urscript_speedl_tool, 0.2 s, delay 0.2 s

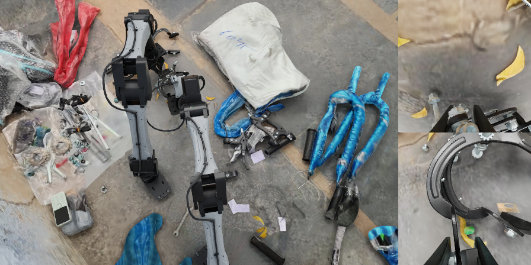R -96 1000 410, -46 76 45, 87 28 42, 20. L -166 1016 547, 14 98 -17, 77 0 63, 16. Camera 1068, 0 96 27, 100 0 0

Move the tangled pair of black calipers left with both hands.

speedl(in_tool([-0.005, -0.002, 0.003, 0.01, -0.03, 0.01]), a=5) # right
rq_move(255) # right
speedl(in_tool([0.000, 0.000, 0.000, 0.00, 0.00, 0.00]), a=5) # left
rq_move(255) # left
